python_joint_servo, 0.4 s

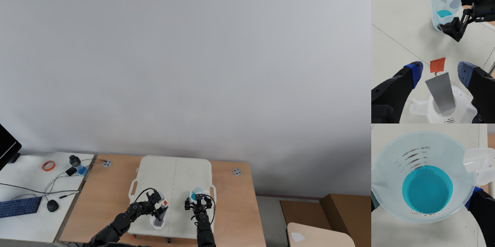R joints 22 5 -13 35 7 5 3, 406 -129 46, 82 15 -55, 18 -98 0, 92. L joints -15 -40 38 94 -38 -22 28, 309 54 173, 46 -65 -61, -81 -58 1, 46. Camera -72 -51 1233, 69 2 -72, 7 -100 4
right.servo_j([0.379, 0.083, -0.218, 0.605, 0.128, 0.088, 0.059])
right.gripper.move(0.092)
left.servo_j([-0.256, -0.695, 0.668, 1.641, -0.657, -0.383, 0.483])
left.gripper.move(0.046)

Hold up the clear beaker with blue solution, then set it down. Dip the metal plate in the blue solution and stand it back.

right.servo_j([-0.009, 0.175, -0.171, 1.250, 0.158, 0.042, -0.207])
right.gripper.move(0.093)
left.servo_j([-0.158, -0.885, 0.580, 1.806, -0.775, -0.381, 0.494])
left.gripper.move(0.079)
